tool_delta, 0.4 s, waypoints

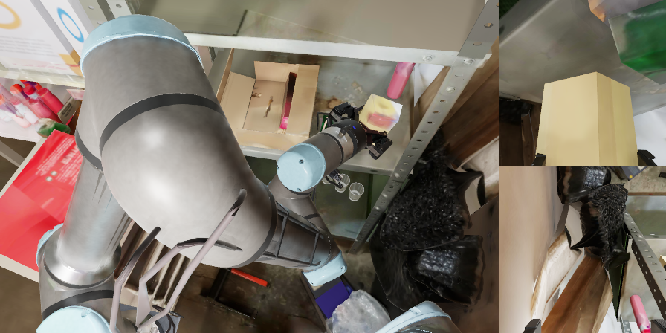R 424 323 225, 10 88 46, -98 0 22, 88. L 225 641 466, 63 45 64, -64 -17 75, 72. Camera 744, -9 87 49, 100 10 0

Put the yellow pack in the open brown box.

L481575462508506589459
